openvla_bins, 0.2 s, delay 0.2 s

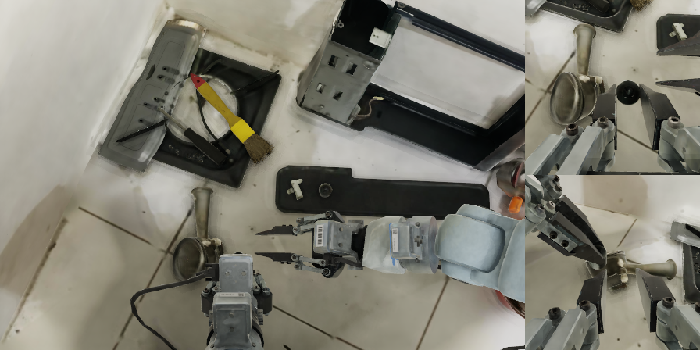R 1 99 1094, -91 3 41, 4 -99 17, 26. L -34 120 1088, -1 -44 90, 100 -2 0, 19. Camera 1188, 0 -27 -96

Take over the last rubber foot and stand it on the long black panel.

127 131 125 130 123 126 70 128 128 128 128 128 128 0
